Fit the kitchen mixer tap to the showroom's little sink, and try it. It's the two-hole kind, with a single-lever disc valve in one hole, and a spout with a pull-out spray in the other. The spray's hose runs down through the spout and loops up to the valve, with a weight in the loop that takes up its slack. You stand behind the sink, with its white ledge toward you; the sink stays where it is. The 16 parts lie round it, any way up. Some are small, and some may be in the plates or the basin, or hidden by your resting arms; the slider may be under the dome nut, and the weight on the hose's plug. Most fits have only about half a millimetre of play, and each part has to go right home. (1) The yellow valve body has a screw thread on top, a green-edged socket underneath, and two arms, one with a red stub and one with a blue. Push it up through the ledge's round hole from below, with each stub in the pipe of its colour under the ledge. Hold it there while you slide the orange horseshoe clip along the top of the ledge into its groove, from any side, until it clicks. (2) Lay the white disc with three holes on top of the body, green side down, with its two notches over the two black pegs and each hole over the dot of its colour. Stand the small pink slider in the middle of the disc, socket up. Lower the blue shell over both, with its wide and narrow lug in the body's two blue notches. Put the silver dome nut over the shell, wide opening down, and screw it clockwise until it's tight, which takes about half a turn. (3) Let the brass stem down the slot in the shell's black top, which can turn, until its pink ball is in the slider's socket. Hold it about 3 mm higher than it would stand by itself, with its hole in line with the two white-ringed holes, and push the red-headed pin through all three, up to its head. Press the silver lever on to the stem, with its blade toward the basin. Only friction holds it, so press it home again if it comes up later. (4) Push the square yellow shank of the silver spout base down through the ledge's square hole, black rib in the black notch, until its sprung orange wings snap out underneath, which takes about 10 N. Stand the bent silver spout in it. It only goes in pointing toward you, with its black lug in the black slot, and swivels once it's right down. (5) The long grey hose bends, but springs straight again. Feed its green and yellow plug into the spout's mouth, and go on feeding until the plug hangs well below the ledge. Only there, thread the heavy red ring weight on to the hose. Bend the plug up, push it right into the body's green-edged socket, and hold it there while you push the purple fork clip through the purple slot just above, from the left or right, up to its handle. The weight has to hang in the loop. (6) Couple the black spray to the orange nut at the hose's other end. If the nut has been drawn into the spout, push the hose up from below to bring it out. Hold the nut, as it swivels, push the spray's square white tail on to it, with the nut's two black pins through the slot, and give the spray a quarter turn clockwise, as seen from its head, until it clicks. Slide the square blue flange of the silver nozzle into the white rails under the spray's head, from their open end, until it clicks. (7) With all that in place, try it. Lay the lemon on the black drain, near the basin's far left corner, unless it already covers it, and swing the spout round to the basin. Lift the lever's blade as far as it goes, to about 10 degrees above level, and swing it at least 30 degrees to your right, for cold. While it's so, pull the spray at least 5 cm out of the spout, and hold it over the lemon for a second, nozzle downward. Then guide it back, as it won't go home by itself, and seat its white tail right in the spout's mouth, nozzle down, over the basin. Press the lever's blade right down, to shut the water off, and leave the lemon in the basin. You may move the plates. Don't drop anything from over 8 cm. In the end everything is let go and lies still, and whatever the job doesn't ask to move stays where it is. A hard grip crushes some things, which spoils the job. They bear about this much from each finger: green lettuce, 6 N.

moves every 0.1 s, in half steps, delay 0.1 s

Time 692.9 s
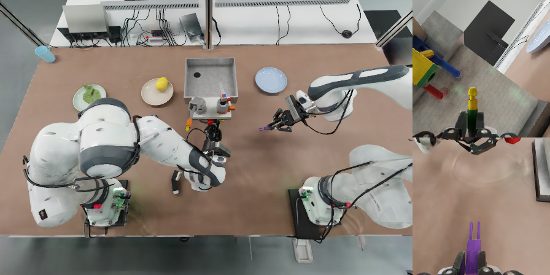C570 R579708341434574485481503598015e657569284 L513705349523495597560580490010e437603288

R441460516503512499490 L493520489493486473490
R435454519503512502490 L492520490494486471490
R422444521504514505490 L492520490493486468490
R430448519502512508490 L490522489495486474490
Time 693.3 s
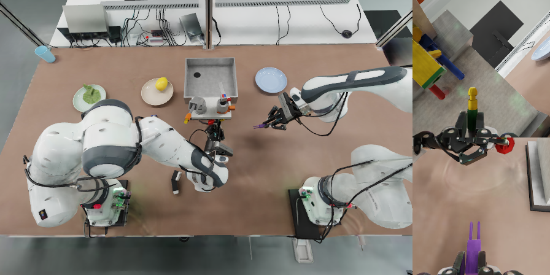C570 R571704342437577489485502599015e655568282 L514703349520494598570571490010e438604289

R424440522502512513490 L490522489494486471490
R419434526502512515490 L491522488493486465490
R419434526501512517490 L491522488493486465490
R417434522501512517490 L493520489492486463490
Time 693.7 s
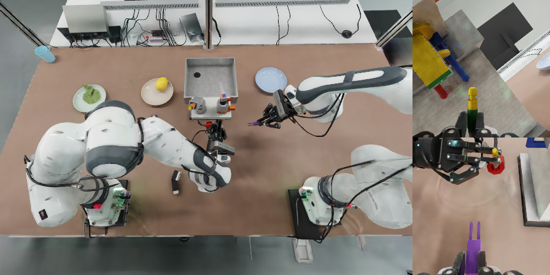C570 R563698343436577493489500599015e654568281 L516702349517493598580560490010e439606289

R423440519501510517490 L491520488493484461490
R433446518500508516490 L491522488495484466490
R440452518498508515490 L489524487493484465490
R448454517498508515490 L489524487494486464490
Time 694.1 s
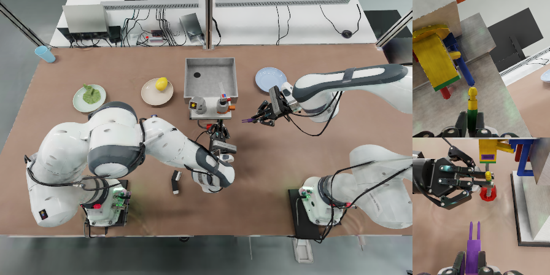C570 R555693344433574495492499600015e654568282 L517701350513492599589545492010e440607289

R450458517498506515490e510508518 L488526488495486466490
R458464515497506512490 L487528487494488475490
R461466514497506512490 L485528486494486475490
R463466515497506512490 L485526486494486471490
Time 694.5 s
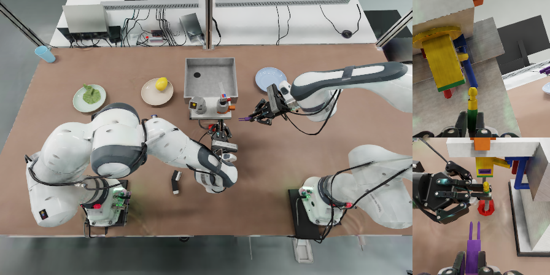C570 R551690344431572496494499600015e654568283 L518700350509492599595531494010e440609289

R462464517497506512490 L486524485495486466490
R462464517497504512490 L488526486497486466490
R462464517497504512490 L485528486497486466490
R467468515497504512490 L485530486497488475490
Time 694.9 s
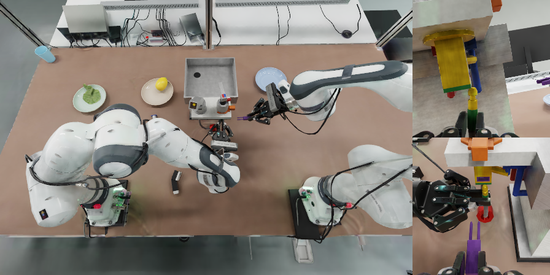C570 R549689345430571496495500600015e654568283 L518698350506491599599516496010e441610290

R470472515497504512490 L483532485498488485490
R474474512498504511490 L483532485496490491490
R476476513498504511490 L483532483496490495490
R477474512498502511490 L483532483496492495490
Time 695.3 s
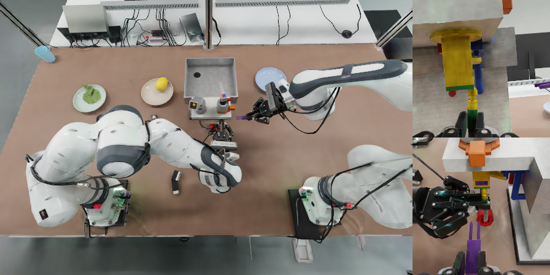C570 R548688345429570496495500600015e654568284 L518699350504490599600509497010e442611290

R476474513498502511490 L483530483496492495490
R476474513499502509490 L483530483496492495490
R477474512499502509490 L483530483495492497490
R477476512499502509490 L483530483495492497490
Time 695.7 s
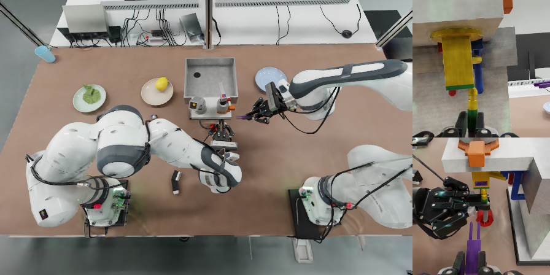C570 R548688345429570496496501600015e654568284 L518699350503490599600509498010e442612290

R477476512499502509490 L486526485497492498490
R477476512499502509490 L487522490497494498490
R477476512499502509490 L489520491498494499490
R477476512499502509490 L489520491498494499490
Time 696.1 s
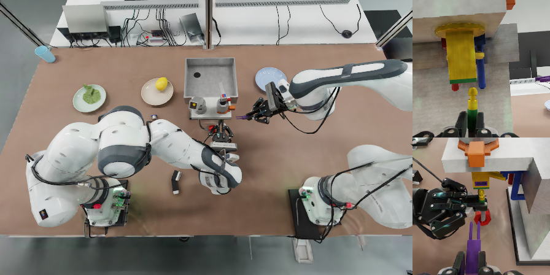C570 R547688345429570497496501600015e654568284 L517700349502491600600508499010e442612290

R479478511499502509490 L489520491498494499490
R487486506500500507490 L489520491497494498490
R495492504 L489520491497494498490
L489518491497494498490
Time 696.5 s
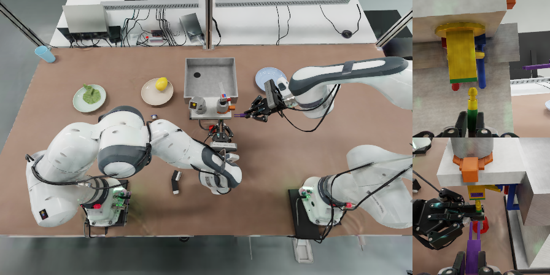C570 R545685346427568497497501600015e655569285 L517700349502491600600508499010e442613290

L489518491497494498490
L489520491497494498490
L489520491
L489520491
L489520491
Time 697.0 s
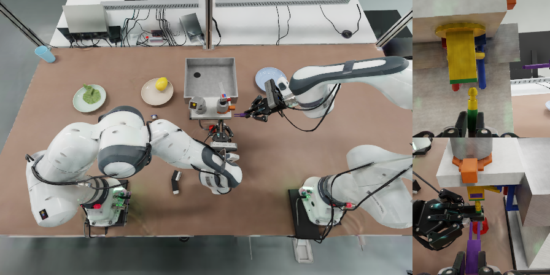C570 R545685347426568497497501600015e655569285 L517700349502491600600508499010e442613290

L489520491
L492518490
L494512494
L497506498
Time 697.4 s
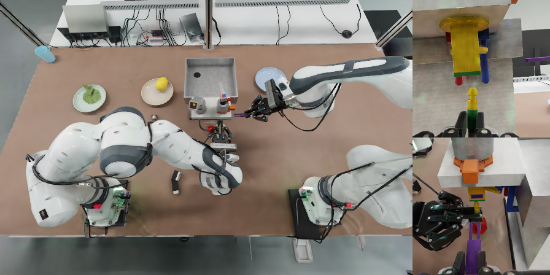C570 R545685347426567497496500600015e655569285 L516702348500492600600508501010e443613290

hold
hold
R497498501 L500498500500500496490
R495498501499502502490 L500498500502498489490
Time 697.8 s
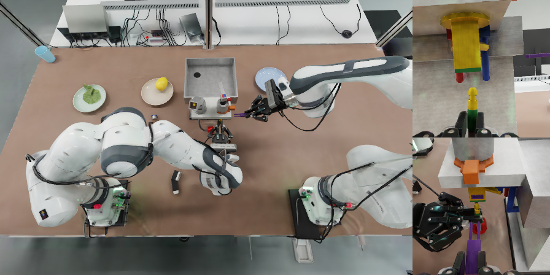C570 R545685347426567497496500600015e655569285 L516702348499492600600507501010e443614290

R493496500 L501498498502498489490
R493496500 L501500498501498491490
R493496500 L501500498501500494490
R495498501 L501500498501500494490
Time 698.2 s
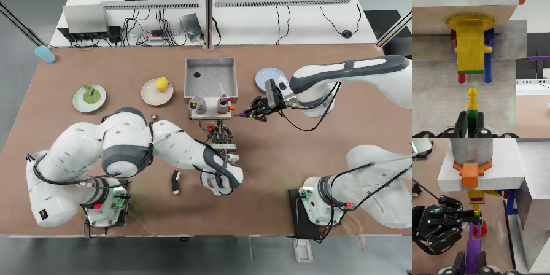C570 R544684347425566497497501600015e655569285 L516702348498492600600502502010e443615290

R496498500
Le499506509
Le499506509
hold
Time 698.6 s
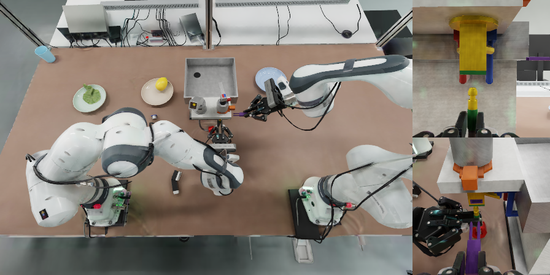C570 R543684347425566497497501600015e655569285 L516702348497492600600500503010e443615290

L504502500
L506500501
L506500501
L507498500
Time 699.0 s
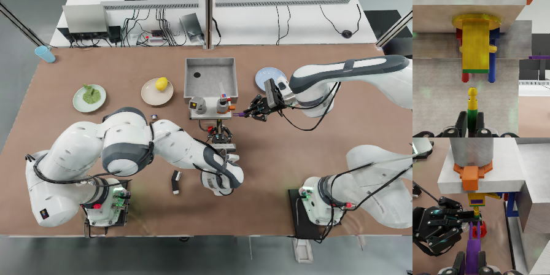C570 R543684347425566497496501600015e655569285 L515702348496492600600500504010e443615291

L507498500
L504498500
hold
hold
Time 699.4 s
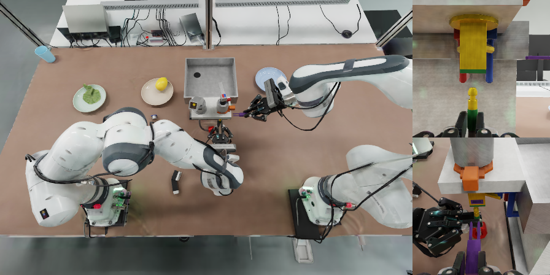C570 R543684347425566497497501600015e655569285 L516702348498491600600500502010e443616291

hold
L502494501
L501490503497500501490
L500486504
L500482504
L500480504496500502490
L500478504
L501478503
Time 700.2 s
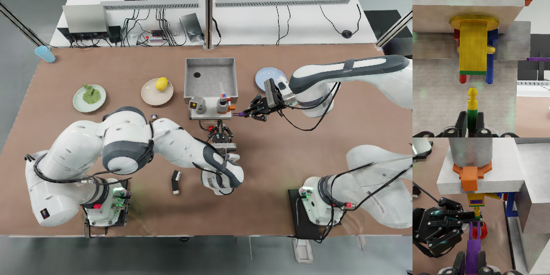C570 R543684347425566497497501600015e655569285 L516702349497492600600499503010e443616292

L500480500e489480507
L500482500e490482505
L500482500
L497484501499502506490
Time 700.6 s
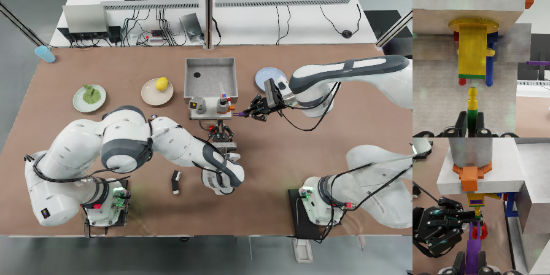C570 R543684347425566497497501600015e655569285 L516701349496493600600498504010e442615293

L498486499500502507490
L498486499500502507490
L499486497500502507490
L499486497501502505490
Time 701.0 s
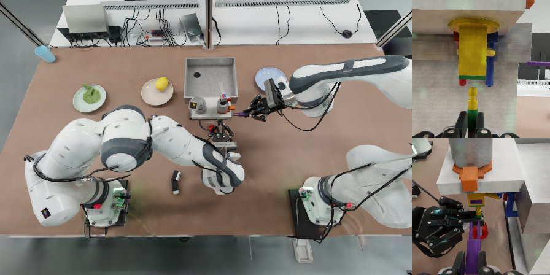C570 R543684347425566497497501600015e655569285 L516701349496494600600498504010e442615293

L499486497
L499486497
L499486497
L499486497500502504490
L499488497
L499488497
L498488499
L498488499
L498488499
L497490498
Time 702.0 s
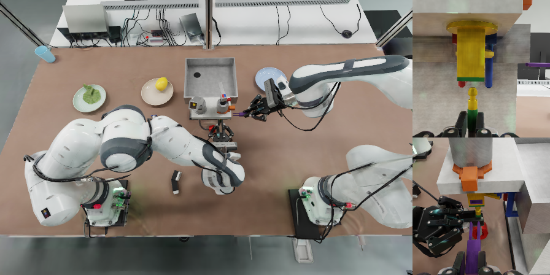C570 R543684347425566497497501600015e655569285 L516700349496493600600499504010e442615293

L497494498
L497498498
L497502498
L497504498
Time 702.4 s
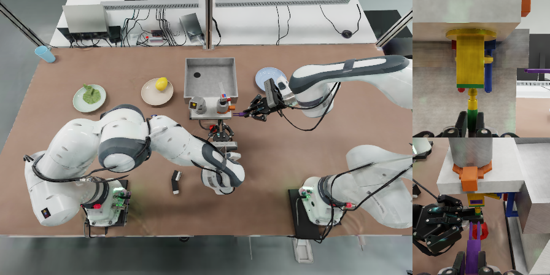C570 R543684347425566497497501600015e655569285 L516699349496493600600500504010e441614293

L496504500
hold
hold
hold
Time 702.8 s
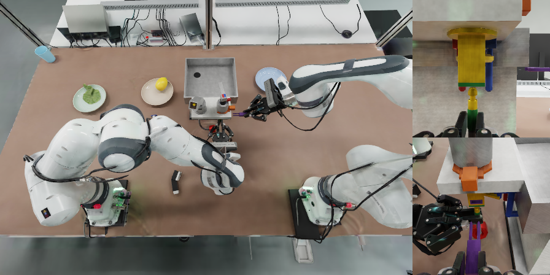C570 R543684347425566497497501600015e655569285 L516699349497493600600500503010e441614293

hold
hold
hold
hold
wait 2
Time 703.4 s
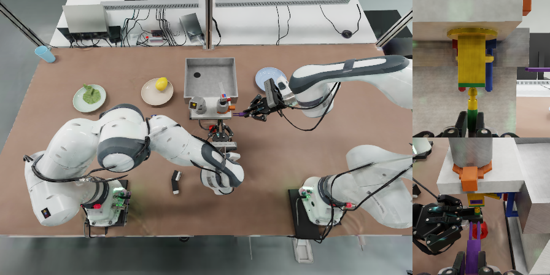C570 R543684347425566497497501600015e655569285 L516699349497493600600501503010e441613293

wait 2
L500496500
L500492500
L500486500
L498482499
L498480499
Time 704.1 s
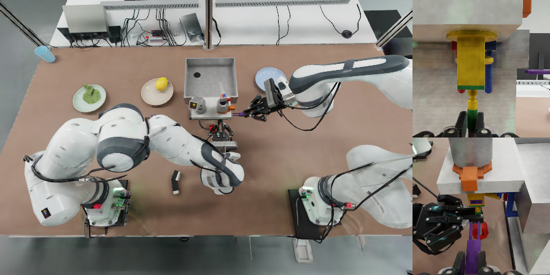C570 R543684347425566497497501600015e655569285 L516698349497493600600500503010e441613293

L498480499
L498478499
L498478499
L498480499e488488512
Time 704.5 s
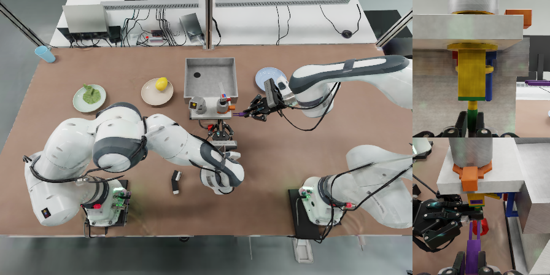C570 R543684347425566497497501600015e655569285 L516695349497493600600499503010e440611293

L498482499e490490513
L498486499
L500486500
L500488500
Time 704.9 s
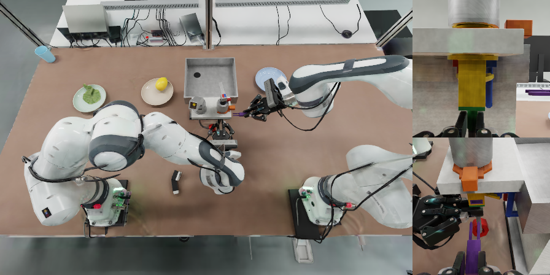C570 R543684347425566497497501600015e655569285 L516693349497494600600499503010e439609293

L500492500
L500494500
L500494500
L500494500
L500494500
L500494500
L500494500
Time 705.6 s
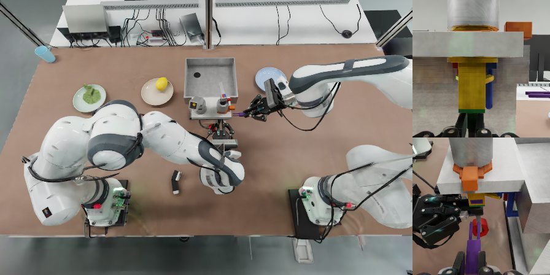C570 R543684347425566497497501600015e655569285 L516693349497495600600500503010e439609294

L500494500
L500494500
L500494500
L500494500
L502494501
L502494501
L502494501
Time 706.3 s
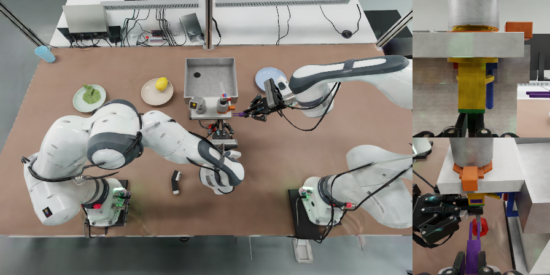C570 R543684347425566497497501600015e655569285 L516693349497495600600501503010e438609294

L503494499
R493502500 L503492499
R484502500502500501490 L503492499
R471504501 L503490499
R464504502503502502490 L503490499
R461502507505504503490 L503490499
R464498513507502504490 L503488499
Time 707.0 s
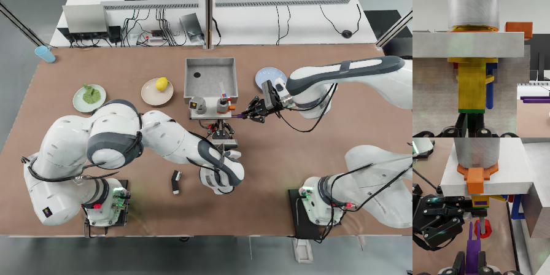C570 R540685345425567497496501600015e654569287 L516693349497495600600501503010e438609294

R472496516505502503490 L502488501
R475496518505502503490 L502488501
R475496518505504503490 L502488501
R476496516507504504490 L502486501
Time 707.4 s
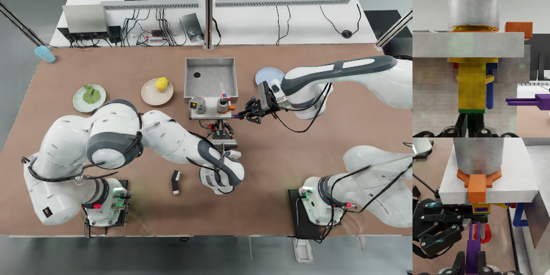C570 R537685345426567497496500600015e651569288 L516693349497495600600501503010e438609294

R477496514505502503490 L502486501e496502511
R478496513505502503490 L502486501e496502511
R482496515505502503490 L502486501
R486496515505502503490 L502486501
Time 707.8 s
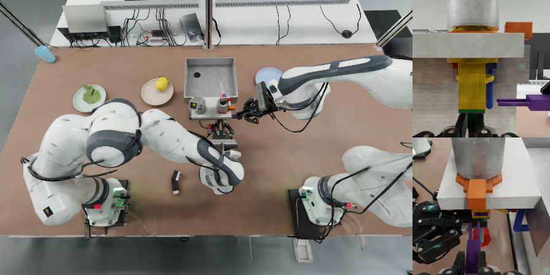C570 R535685345425567498497499600015e648569288 L516693349498496600600501502010e438608295

R491496515e490500505 L502486501
R492496514e494500506 L502486501
R492494514 L502486501
R491492511 L502486501
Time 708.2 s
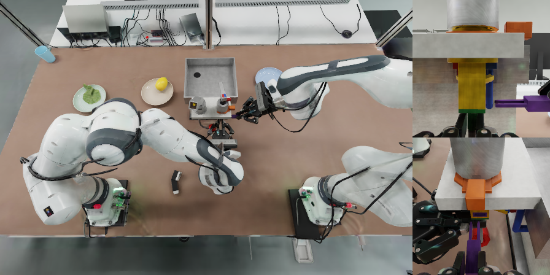C570 R535686345426567499497498600015e647568289 L516693349498495600600501502010e437609296

R491492511501502505490 L502488501
R491492511501502505490 L502488501
R491492511501502505490 L502488501
R489492510501502505490 L502488501
R489490510501502505490 L502488501
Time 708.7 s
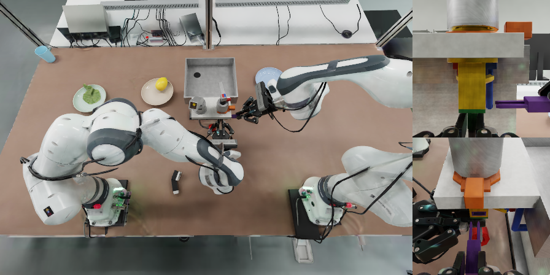C570 R535686346426567499497498600015e647569289 L516693349498495600600501502010e438609296

R490492508 L502488501
R491494507 L502488501
R492494505 L502488501
R492494505 L502488501
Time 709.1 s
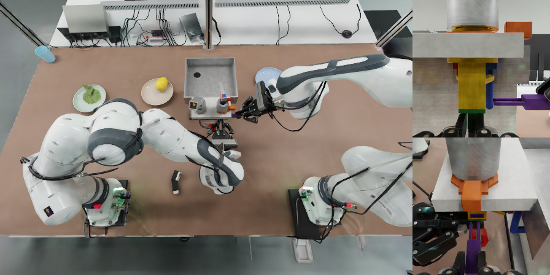C570 R534686346426567499497498600015e647569289 L516693349497495600600501503010e438609296

R494494506 L502488501
R494494506 L502488501
R494494506 L502488501
R494494506 L502488501
R494494506 L502488501
R495496504 L502488501
R496498502 L502488501
L502488501
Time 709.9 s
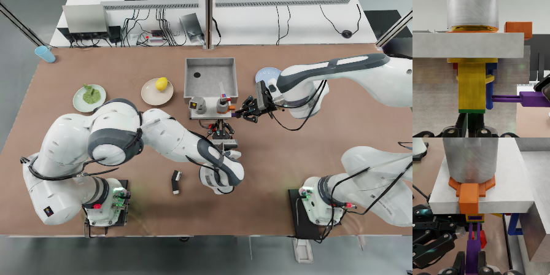C570 R534685347425566500498497600015e647569289 L516693349497495600600501503010e438609296

L502488501
L502488501
R495498497 L502490501
R492498498 L502492501
R490498497 L502492501
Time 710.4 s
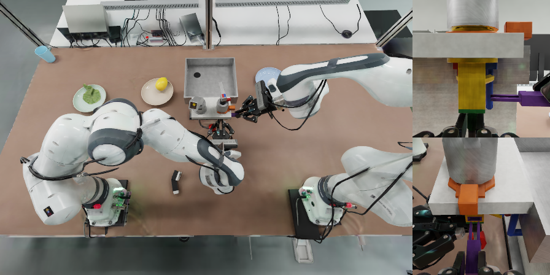C570 R534685347424566500498497600015e647569289 L516693349497495600600500503010e438609296

R489500498 L502492501
R488500500 L503492499
R487502502 L503492499
R486502501 L501492498
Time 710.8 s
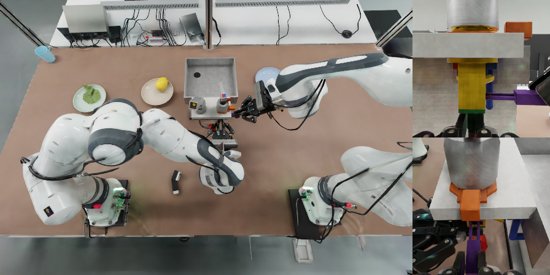C570 R532685346424565500498497600015e646569290 L516693349497495600600500503010e438609296

R481500500 L501492498
R479498499 L501492498
R479496499 L501492498
R482496499 L501492498e498502508
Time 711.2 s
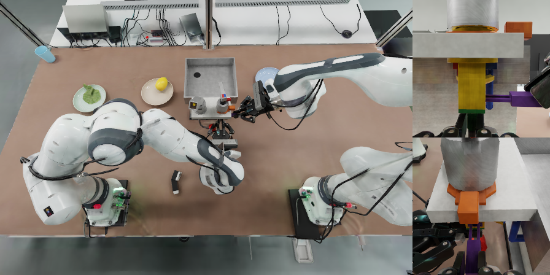C570 R531685347424565501499497600015e644568290 L516693349497495600600500503010e438610296

R485496498 L503492499e498502508
R487496499 L503492499
R488496497 L503492499
R488496497 L503492499
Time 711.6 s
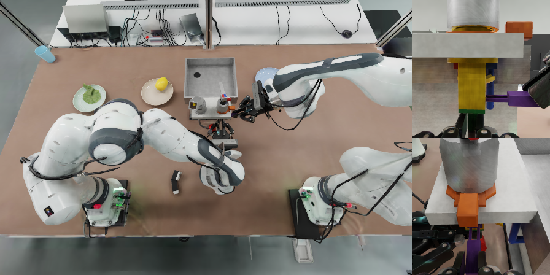C570 R531685347424565501499497600015e644568290 L516693349496495600600501504010e438610296

R488496497 L503492499
R488496497 L503492499
R488496497 L503492499
R485496498 L503492499
R483496497 L503492499
R479496497 L503492499
R478496498 L503492499
R476496497 L503492499
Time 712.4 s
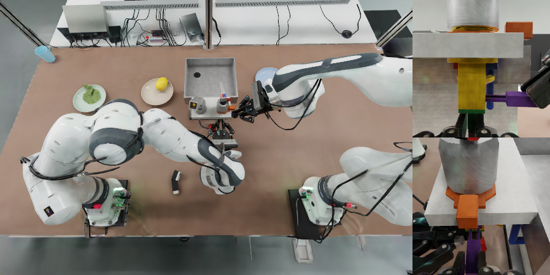C570 R530685347424565501499497600015e643568290 L516693349496495600600501504010e438610296

R476496497 L503492499
R476496497 L503492499
R476496497 L503492499
R479494497 L503492499
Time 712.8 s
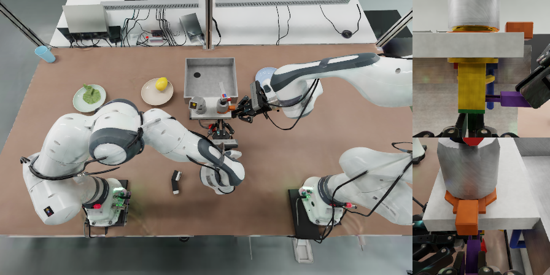C570 R529685347424565501499497600015e641568289 L516693349496494600600501504010e438610297

R482494499 L503492499
R483494497 L503492499
R485494498 L503492499
R485494498 L503492499
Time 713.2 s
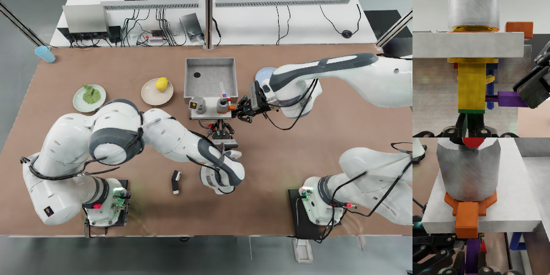C570 R528685347424566501498497600015e640568289 L516693349496494600600501504010e438610297

R486494496 L503492499
R486494496 L503492499
R486494496 L503492499
R481492496 L503492499
R477490496 L503492499
R475490495 L503492499
R471490494 L503492499
R468490495 L503492499
R465490496 L503492499
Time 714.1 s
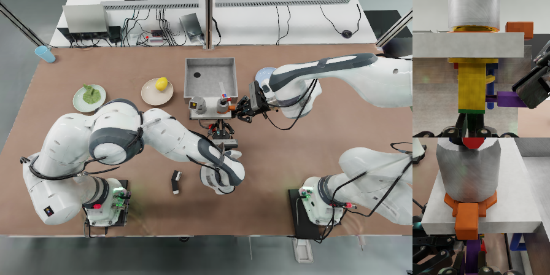C570 R527685347425566501499497600015e639568289 L516693349496495600600501504010e438610297

R465490496 L503492499
R465490496 L503492499
R465490496 L503492499
R468490495 L503492499
